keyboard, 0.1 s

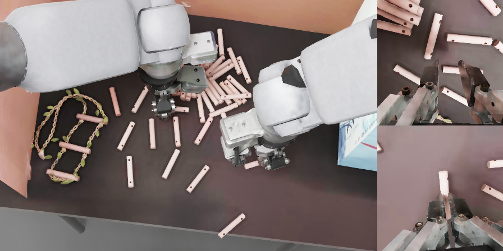R 134 973 283, 0 100 -1, -32 1 95, 8. L -49 969 379, 0 100 -3, 17 -3 -98, 24. Camera 1014, 0 94 34, 100 0 0

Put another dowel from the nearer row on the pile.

R> d2 r3 w8 x8 L> a3 r2 s2 q1 x1
